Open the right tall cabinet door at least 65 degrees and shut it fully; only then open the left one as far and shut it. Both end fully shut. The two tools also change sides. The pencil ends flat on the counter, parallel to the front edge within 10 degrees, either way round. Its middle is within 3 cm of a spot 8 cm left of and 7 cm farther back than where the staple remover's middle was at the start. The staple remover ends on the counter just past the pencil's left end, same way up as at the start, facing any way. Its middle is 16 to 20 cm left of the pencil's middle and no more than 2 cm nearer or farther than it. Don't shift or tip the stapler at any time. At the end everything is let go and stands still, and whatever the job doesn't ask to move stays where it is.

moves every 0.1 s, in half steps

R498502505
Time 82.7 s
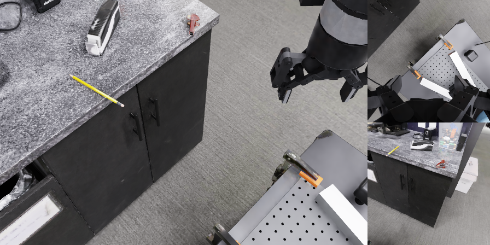C558 R549619335501600503600499502085

R492506516502498499500
R484512535504498500500
R475520554505496502500
R466528573507494501500
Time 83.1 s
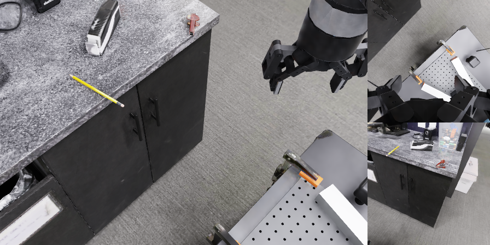C558 R547620340500600505600500503085

R457540588508492503500
R447548600512490502500
R442558609512490504500
R433570615513488501500
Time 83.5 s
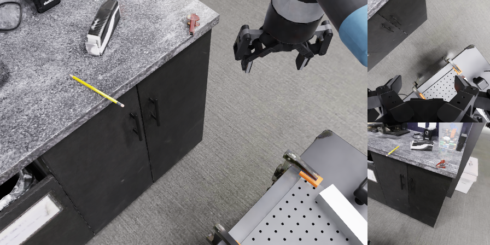C558 R537630361498599513600501509085

R428580619514488503500
R422592619514486503500
R421602616515486505500
R416612609517486504500
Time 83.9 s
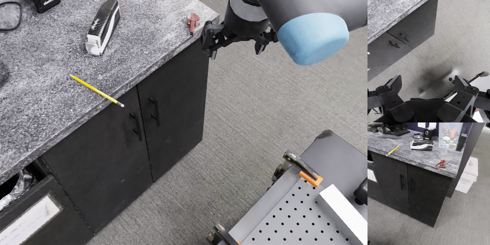C558 R523645382494597522599502517085

R414622601517486504500
R415628592517486504500
R419636580517486504500
R421640570517486504500
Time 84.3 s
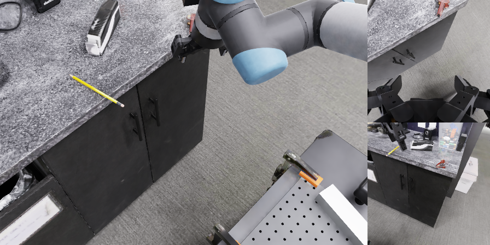C558 R508668399489594533597503526085

R424644556517486504500
R431644542517486504500
R436640529517488504500
R444636517517488504500
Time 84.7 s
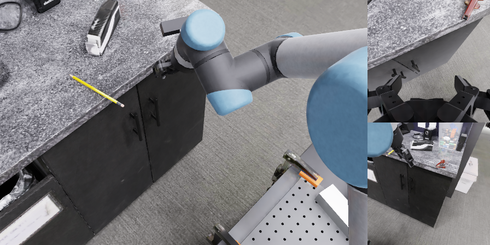C558 R497689407484590541594502533085

R451632508514488503500
R458624498514488503500
R466614491512490502500
R471602484512492502500
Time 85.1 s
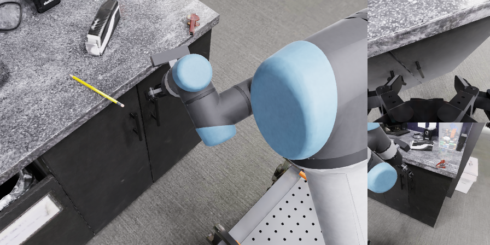C558 R488713408478585549592501540085

R477590481510492502500
R483578481508494503500
R489564483505494502500
R493548483
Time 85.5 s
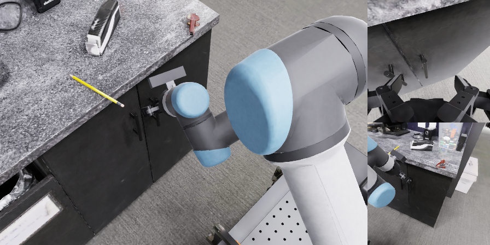C558 R485725406475581552590501543085

R496530486502496499500
R498516490
R500508494
R500506496
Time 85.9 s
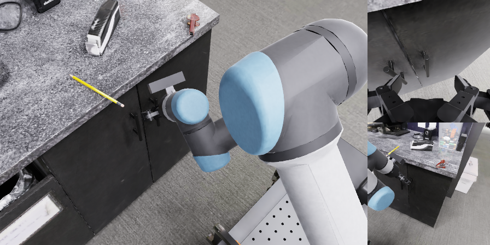C558 R484728405474581553590500544085

R500504496
R500504496
R501504497
R501504497
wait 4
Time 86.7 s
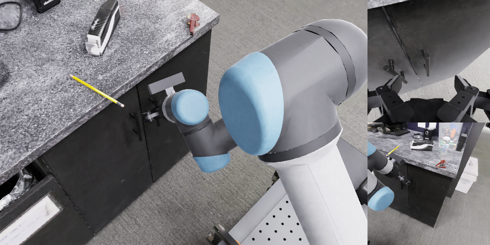C558 R484728404474581552590500544085

R497498503502506499460
R495496509503510501460
R490492513505514502460
R487492516505516502460
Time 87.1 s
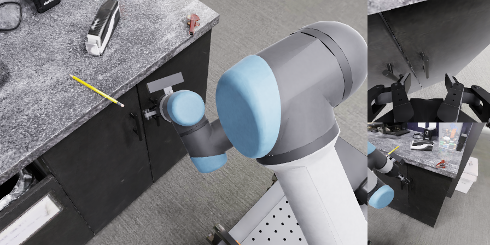C558 R483728406477580555592500539050

R484490518505518502466
R483488520505520502477
R483490522505518502490
R483492522507518501500
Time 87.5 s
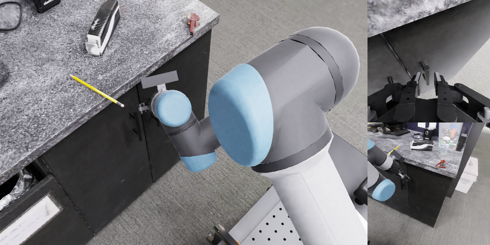C558 R481726409483578560596500528021

R488506522505514502500
R490516522503508501500
R493522518
R494520516
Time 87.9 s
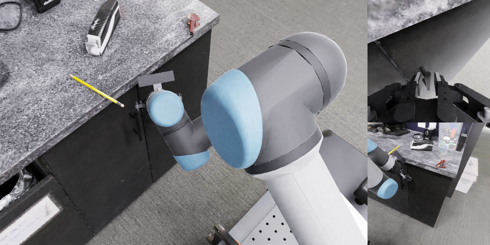C558 R479729412486577562597500523021

R495520515
R497516514
R498510512
R503502507
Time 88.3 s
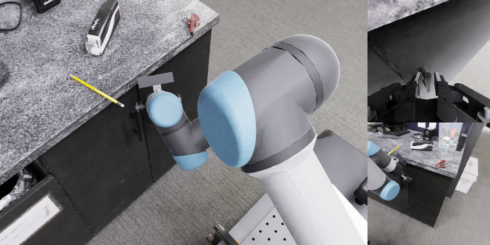C558 R479732414486577562597500523021

R506498508
R510496504
R510496502
R513496495498496501500
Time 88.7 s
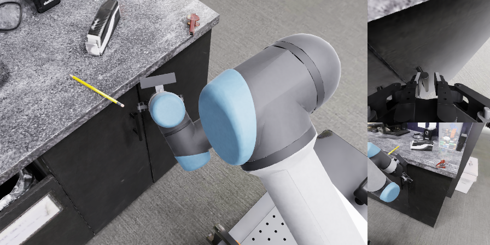C558 R480733414486577562597500523021

R515494494498494501500
R523492488496490500500
R525490487496490500500
R520490491496492500500
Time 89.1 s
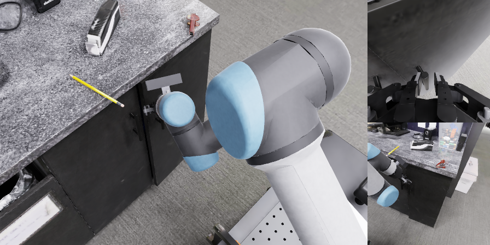C558 R484733411483580558596500529021

R519490494497492499500
R521492493497492499500
R530492488495490498500
R518490492496494500500
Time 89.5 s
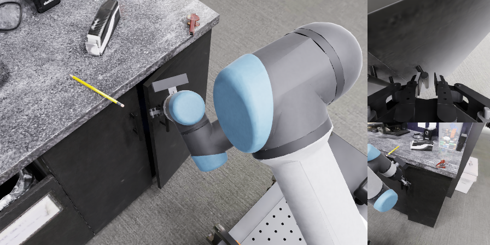C558 R488733408481582554594500534021

R519490494497492499500
R521490493497492499500
R530492489496488500500
R528490490496490500500
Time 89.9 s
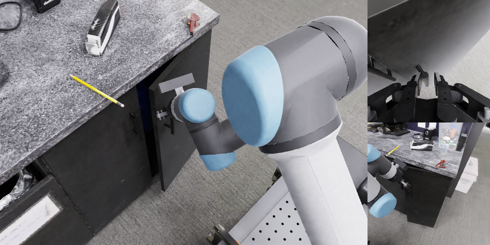C558 R492733406478584550592500539021

R527492493497488499500
R528492495497488499500
R530492494497488499500
R532490493498488501500
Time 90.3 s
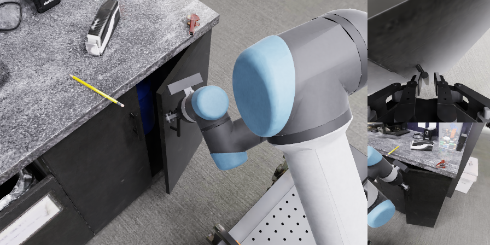C558 R497733404476585546589500546021

R521490498500492500500
R521490498503490501500
R523492499503490501500
R533492495503486501500
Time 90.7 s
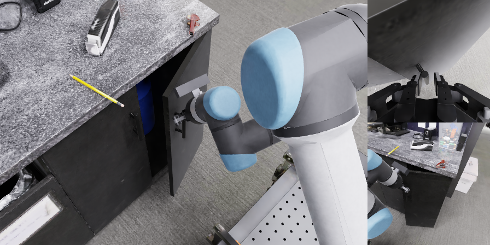C558 R502733402473585544585500552021

R532490498502488499500
R532490498502486499500
R530490500503486501500
R532492499501486502500
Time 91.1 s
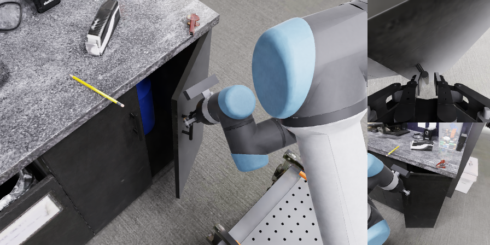C558 R507733401469585542581500559021

R530490500501488502500
R533490501503488501500
R533492501503486501500
R533492501503486501500
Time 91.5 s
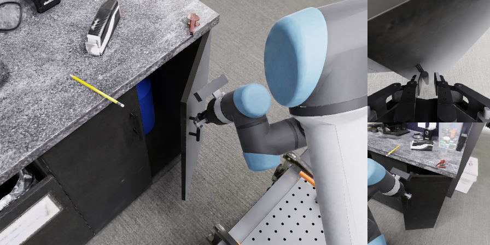C558 R513733400465585539575501566021

R531492502502486499500
R532492504502486499500
R534492503502486499500
R535492505501486502500
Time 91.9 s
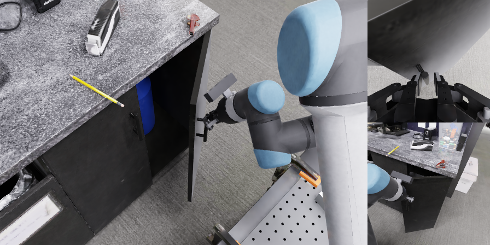C558 R518733400463585536570500572021

R533492506501488502500
R533492506501488502500
R534492508502488499500
R535492507502486499500
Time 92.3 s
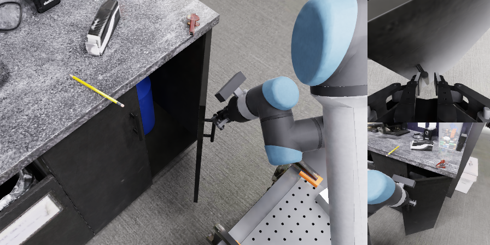C558 R525733400459585532563501578021

R534494508502486499500
R534494508503488501500
R534494509503492501500
R534492509503494501500
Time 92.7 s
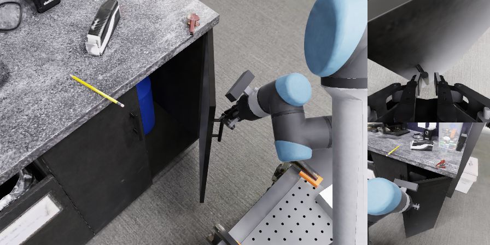C558 R530733400457585530558501582021

R534492509503494501500
R528492510
R528494510
R529494512503500501500
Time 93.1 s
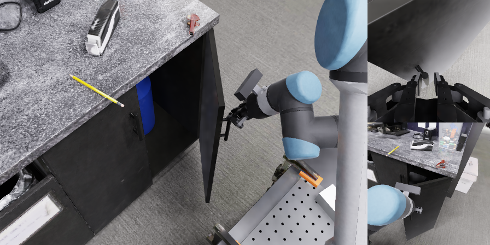C558 R535733401456585529555500583021

R534494514
R534492514503498503500
R533494512
R531494513
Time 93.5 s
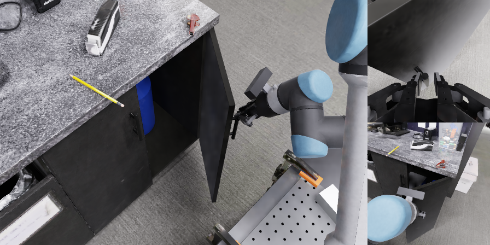C558 R541733403454584529555500584021

R530494514
R528494514501498502500
R526492515
R523494514
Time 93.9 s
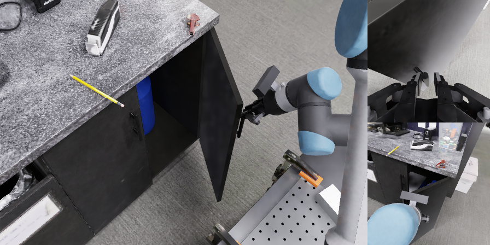C558 R546733404453584529554501584021

R522492512503500501500
R518494512
R516494513
R514494512
